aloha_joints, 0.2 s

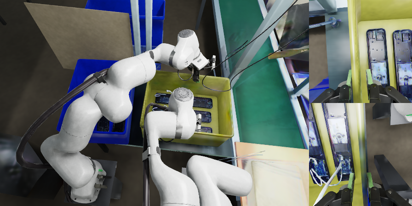R joints -13 -70 47 -162 44 97 95, 215 -130 244, -1 -1 -100, -100 5 1, 22. L joints -35 39 -9 -74 -13 125 60, 551 -262 238, -2 -36 -93, -100 5 0, 23. Camera -134 -47 1148, 48 2 -88, 9 -100 2
[-0.618, 0.675, -0.157, -1.291, -0.233, 2.184, 1.040, 0.26, -0.223, -1.225, 0.827, -2.831, 0.768, 1.691, 1.665, 0.26]

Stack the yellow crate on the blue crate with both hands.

[-0.618, 0.678, -0.161, -1.283, -0.236, 2.188, 1.040, 0.00, -0.222, -1.222, 0.830, -2.834, 0.772, 1.703, 1.662, 0.00]
